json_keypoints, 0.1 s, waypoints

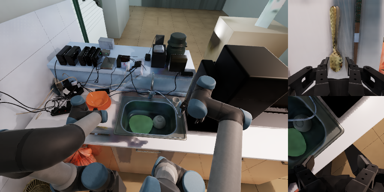R 329 -253 305, 0 -2 -100, -66 -75 1, 85. L 357 440 67, 0 0 -100, -100 0 0, 32. Camera -122 6 973, 67 3 -74, 8 -100 2
{"right": {"points": [328.7, -251.1, 425.2, 363.7, -213.6, 304.7, 294.7, -292.7, 305.7]}, "left": {"points": [356.7, 439.9, 187.4, 330.9, 439.8, 67.3, 383.1, 439.9, 67.4]}}

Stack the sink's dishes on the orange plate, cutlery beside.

{"left": {"points": [358.4, 442.6, 190.0, 331.8, 441.9, 70.1, 383.5, 441.7, 69.8]}}
